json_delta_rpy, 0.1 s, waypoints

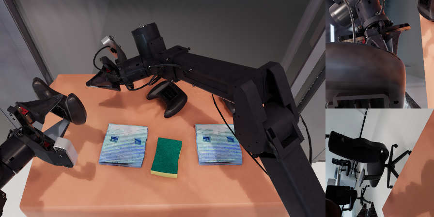R 419 178 167, -12 94 -32, 34 -26 -90, 0. L 303 217 210, 86 -51 -1, -1 0 -100, 69. Camera -38 -1 649, 62 0 -79, 0 -100 0

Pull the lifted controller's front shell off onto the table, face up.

{"right": {"position": {"x": -1.8, "y": 0.1, "z": 1.3}, "rotation": {"roll": 0.3, "pitch": -0.3, "yaw": 0.3}}, "left": {"position": {"x": -0.3, "y": 0.0, "z": 0.2}, "rotation": {"roll": -0.2, "pitch": -0.1, "yaw": 0.4}, "grip": 0.34}}
